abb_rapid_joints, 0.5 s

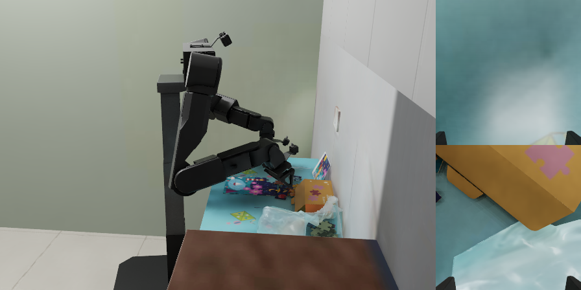R joints 11 19 5 -117 -21 11 74, 417 -200 141, 45 21 -87, 42 -91 -1, 62. L joints 15 -37 -46 98 41 32 -81, 433 235 58, 0 0 -100, -16 -99 0, 66. Torso joints 20. Base. Camera 52 -1615 811, 8 94 -34, 100 -8 0
T_ROB_R: MoveAbsJ [11.4,18.7,4.9,-117.3,-20.9,11.2,73.9], vmax, fine, tool0;
T_ROB_R: g_MoveTo 62.1;
T_ROB_L: MoveAbsJ [14.6,-36.7,-46.5,98.5,40.8,32.2,-81.1], vmax, fine, tool0;
T_ROB_L: g_MoveTo 66.4;
Set_torso [20.0];
Set_base [0.0,0.0,0.0];

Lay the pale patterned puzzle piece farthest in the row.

T_ROB_R: g_MoveTo 61.8;
T_ROB_L: MoveAbsJ [23.6,-30.9,-54.3,94.5,42.9,37.6,-82.4], vmax, fine, tool0;
T_ROB_L: g_MoveTo 65.7;
